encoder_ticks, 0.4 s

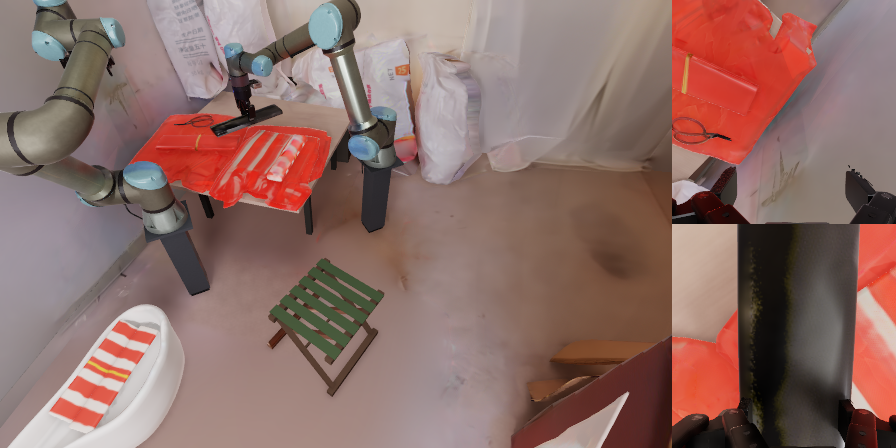R joints 127 -69 98 -120 -91 -64, 390 16 532, 0 -1 -100, -98 -22 0, 62. L joints 72 -126 113 -103 -82 -15, 374 509 835, 46 0 -89, -1 100 0, 88. Camera -1121 272 1372, 63 -29 -72, -42 -91 -1
3498,1260,3168,682,1017,1316,62,2870,616,3331,872,1111,1872,88

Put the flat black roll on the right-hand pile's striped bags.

3643,1143,3339,627,1022,1092,23,2870,616,3331,872,1111,1872,88
